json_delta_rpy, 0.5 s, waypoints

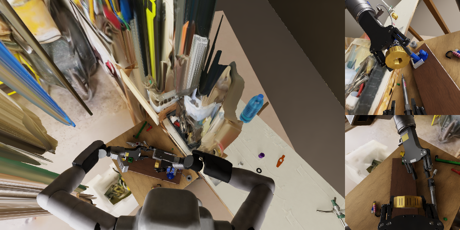R 322 97 97, 15 68 -72, 98 -22 0, 58. L 385 172 52, 13 -88 -46, -66 27 -70, 36. Camera 37 12 1202, 47 2 -88, 5 -100 1

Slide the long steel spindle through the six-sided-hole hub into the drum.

{"right": {"position": {"x": 0.1, "y": -0.1, "z": -0.2}, "rotation": {"roll": -0.1, "pitch": 0.0, "yaw": -0.1}, "grip": 0.23}, "left": {"position": {"x": 20.8, "y": 3.9, "z": -10.2}, "rotation": {"roll": 6.8, "pitch": 10.5, "yaw": 4.3}, "grip": 0.50}}
